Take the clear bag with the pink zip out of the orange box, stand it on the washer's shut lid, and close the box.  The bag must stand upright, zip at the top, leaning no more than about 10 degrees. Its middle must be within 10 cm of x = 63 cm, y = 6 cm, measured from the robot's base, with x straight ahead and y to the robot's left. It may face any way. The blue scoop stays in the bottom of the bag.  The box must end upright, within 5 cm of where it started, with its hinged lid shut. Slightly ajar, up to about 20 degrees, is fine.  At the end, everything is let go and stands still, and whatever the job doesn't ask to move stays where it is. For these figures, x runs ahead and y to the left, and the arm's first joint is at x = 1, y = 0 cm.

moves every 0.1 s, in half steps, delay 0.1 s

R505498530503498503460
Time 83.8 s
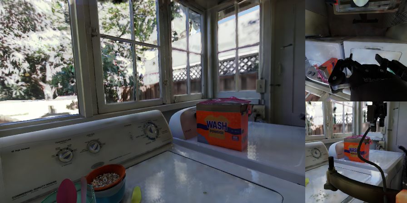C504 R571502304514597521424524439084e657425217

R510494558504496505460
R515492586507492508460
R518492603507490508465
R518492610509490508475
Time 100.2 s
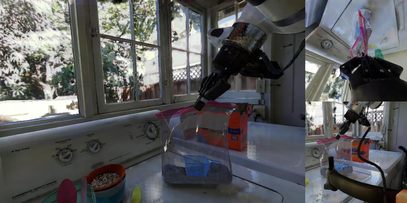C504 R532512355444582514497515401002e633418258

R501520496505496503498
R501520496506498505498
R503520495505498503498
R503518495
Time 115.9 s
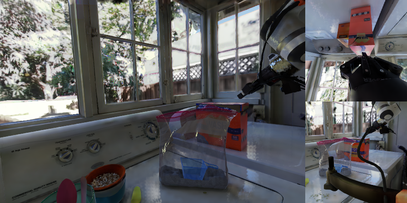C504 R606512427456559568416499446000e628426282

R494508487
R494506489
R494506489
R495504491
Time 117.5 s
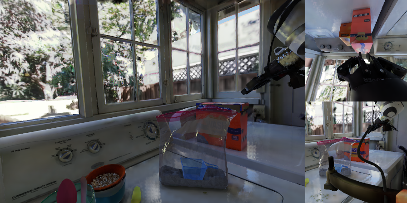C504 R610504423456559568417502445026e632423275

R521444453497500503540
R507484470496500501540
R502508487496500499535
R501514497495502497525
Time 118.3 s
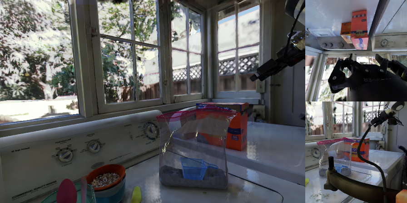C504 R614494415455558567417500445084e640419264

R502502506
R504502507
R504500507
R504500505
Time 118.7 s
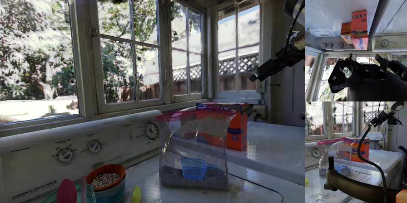C504 R614495415456559568417500445084e640419264

R502498506
R499496504
R499496503
hold
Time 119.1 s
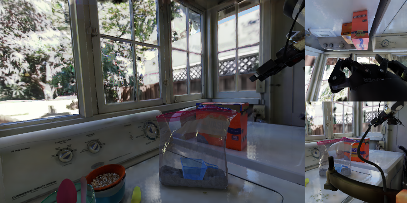C504 R615495416456559568416500445084e640419265

hold
hold
hold
hold
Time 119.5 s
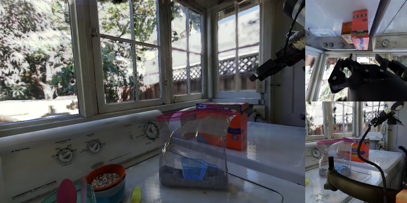C504 R615495416456559568416501445084e640419265

hold
hold
hold
hold
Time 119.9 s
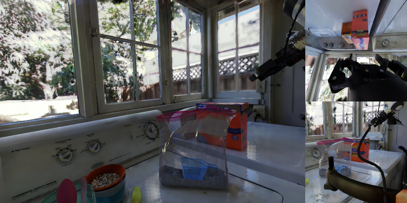C504 R615495416456559568416501445084e640419265

hold
hold
hold
hold
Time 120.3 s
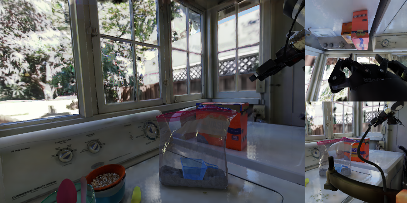C504 R615495416456559568416501445084e640419265

done
